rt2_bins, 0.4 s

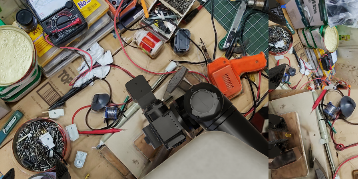R 223 -70 64, 1 1 -100, 20 -98 -1, 17. L 260 222 227, 79 -14 -60, -17 -98 0, 92. Camera 173 19 1162, 17 -7 -98, -37 -93 0

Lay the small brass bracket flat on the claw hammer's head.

0 128 128 124 126 128 128 255 128 128 128 128 128 128 0
